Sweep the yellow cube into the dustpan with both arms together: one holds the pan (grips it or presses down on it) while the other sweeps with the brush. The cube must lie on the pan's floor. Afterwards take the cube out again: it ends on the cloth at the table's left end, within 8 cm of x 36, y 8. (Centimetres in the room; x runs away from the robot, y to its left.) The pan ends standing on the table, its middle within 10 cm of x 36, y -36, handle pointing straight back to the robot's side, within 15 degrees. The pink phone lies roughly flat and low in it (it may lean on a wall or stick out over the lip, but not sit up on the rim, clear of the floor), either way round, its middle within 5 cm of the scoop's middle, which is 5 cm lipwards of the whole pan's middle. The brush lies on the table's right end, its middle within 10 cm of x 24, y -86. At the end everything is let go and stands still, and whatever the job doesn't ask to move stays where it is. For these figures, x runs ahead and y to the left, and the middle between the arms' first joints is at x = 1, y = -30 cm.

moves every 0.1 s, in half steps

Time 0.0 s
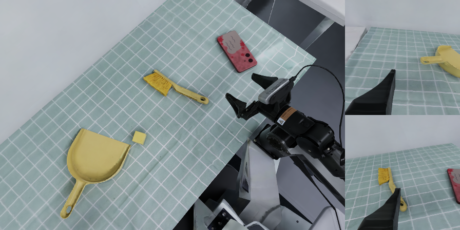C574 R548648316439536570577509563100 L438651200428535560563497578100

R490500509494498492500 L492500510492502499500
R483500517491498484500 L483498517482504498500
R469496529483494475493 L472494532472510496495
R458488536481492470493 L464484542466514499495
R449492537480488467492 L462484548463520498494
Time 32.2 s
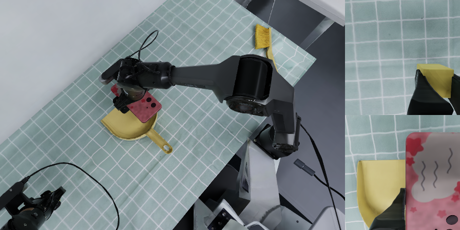C574 R468672315487599510571502571086 L409675233476594522571502570028

R442522459499494497490 L464522445
R461538467 L468530451
R477546475 L475534457
R487546483 L482536466
R489542488 L488540473497500497490
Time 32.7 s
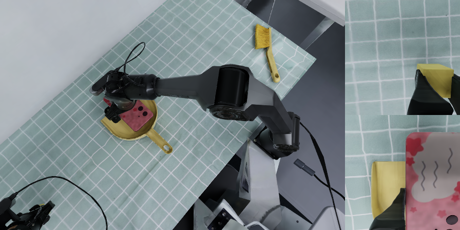C574 R461679309489599509570501572086 L401678224475594524572501570028

R490534492 L495538479
R491530495 L497536484
R496530492 L499534485
R501530492 L500530487
R503530492 L501530490
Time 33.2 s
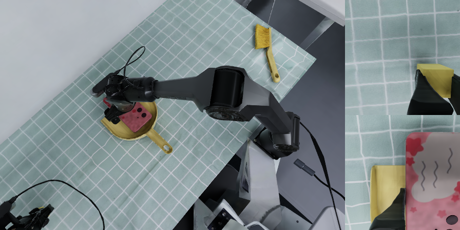C574 R459682309487599509570502572086 L399681222476594524572501569028

R501530492 L505532491
R500530494 L506534494
R502524494501496498515 L506528494497498497534
R502520494501496498515 L506522494497498497534
R502516494501496498512 L506520494499498497523
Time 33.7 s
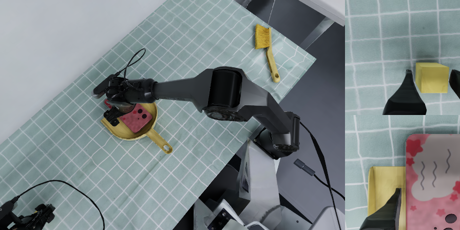C574 R459684309487599510570502572098 L399683222476594523572501569059

R505516493 L506518494499498497505
R505516493 L506518494
R505516493 L506516494
R505514493 L504510495
R506514494 L503504499
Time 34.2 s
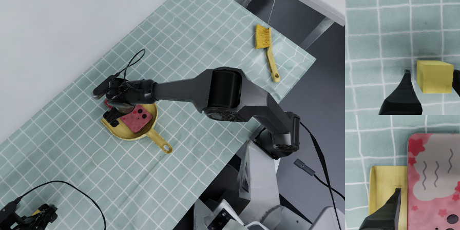C574 R459685308487599510569502572098 L400685221477595523571501570062

R505512498
R504508499
R502504501
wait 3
R503484499 L504484495
R504468495 L507468492
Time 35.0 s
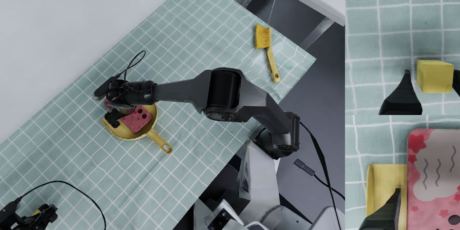C574 R459686308488599510569502572098 L400685221476594523571501570062

R509442493 L513444486
R510418491 L519428481
R510416491 L519430481
R505422491 L517440483
R503448492 L510460489
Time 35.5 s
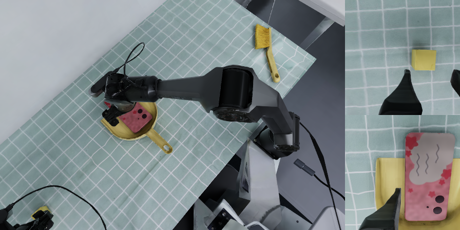C574 R461674307488599510569501573098 L404674218477595523571500570062

R502470494 L502474494
R499482496 L496482499
R499484496 L494486500
R499484496 L494486500
R498484495 L494484500
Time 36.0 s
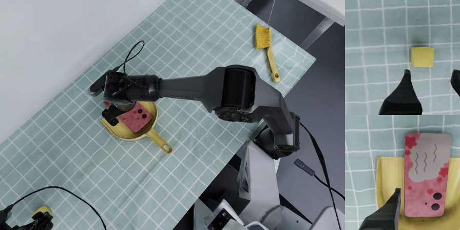C574 R461673307488599510569501573098 L404672217477595523571500570062

R498486495 L494488500
R499490497 L496492499
R499496497
R500498500
hold
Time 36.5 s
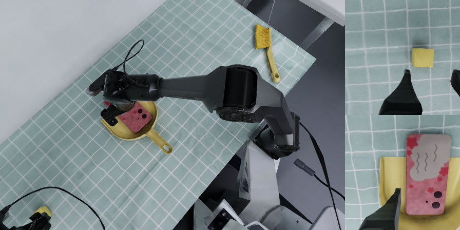C574 R461671306487599510569502573098 L404671217477595523571501570062

hold
hold
hold
hold
hold
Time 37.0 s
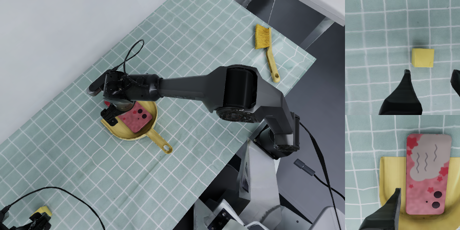C574 R461671306487599510569502573098 L404671217477595523571501570062

hold
hold
hold
hold
hold
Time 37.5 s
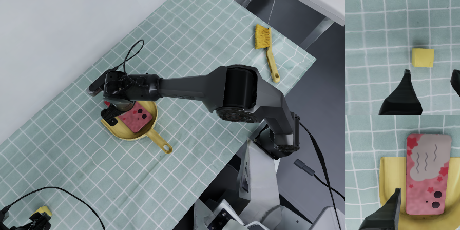C574 R461671306487599510569502573098 L404671217477595523571501570062

done
